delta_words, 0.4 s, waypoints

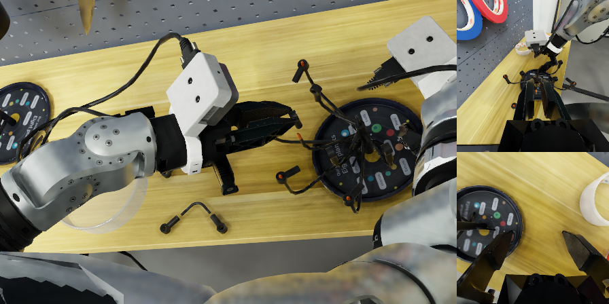R 2 681 351, -18 87 46, 89 -6 46, 82. L -144 563 309, 82 48 32, 36 1 -93, 10. Camera 697, -30 85 43, 94 33 0

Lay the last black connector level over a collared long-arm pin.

R right 3 down 2 near 2 tipnear 1 cw 1 tipright 1 L left 4 down 8 near 1 tipaway 0 close 6
